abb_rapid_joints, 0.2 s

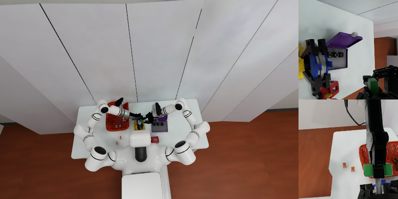R joints 39 86 -94 -100 94 85 -42, 301 -37 276, 0 71 -70, 100 -1 0, 29. L joints -47 -88 95 100 -91 -85 -56, 301 -9 301, 0 -71 -70, -3 -70 71, 15. Camera -178 -34 1420, 50 -3 -87, -7 -100 0
T_ROB_R: MoveAbsJ [38.5,85.7,-94.2,-99.7,93.7,85.4,-41.7], vmax, fine, tool0;
T_ROB_R: g_MoveTo 28.9;
T_ROB_L: MoveAbsJ [-46.8,-87.9,94.6,100.0,-91.2,-85.0,-55.7], vmax, fine, tool0;
T_ROB_L: g_MoveTo 14.7;

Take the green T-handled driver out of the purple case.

T_ROB_R: MoveAbsJ [38.6,83.5,-92.0,-99.5,96.1,87.2,-41.6], vmax, fine, tool0;
T_ROB_R: g_MoveTo 30.7;
T_ROB_L: g_MoveTo 0.0;
